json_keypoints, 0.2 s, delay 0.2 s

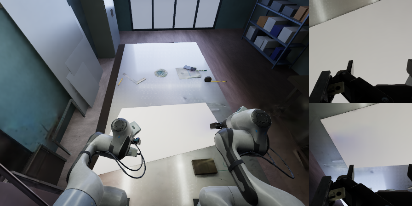R 350 -340 394, 48 0 -88, -1 100 0, 88. L 317 205 252, 24 3 -97, 5 100 5, 88. Camera -128 31 1109, 68 1 -73, 1 -100 -1
{"right": {"points": [292.7, -339.8, 499.8, 350.2, -393.7, 394.4, 349.5, -285.7, 394.1]}, "left": {"points": [288.6, 200.8, 368.6, 320.1, 258.7, 254.8, 314.3, 151.0, 249.6]}}

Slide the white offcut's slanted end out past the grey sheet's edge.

{"left": {"points": [289.8, 154.7, 320.6, 313.4, 213.4, 205.2, 306.8, 105.7, 199.6]}}
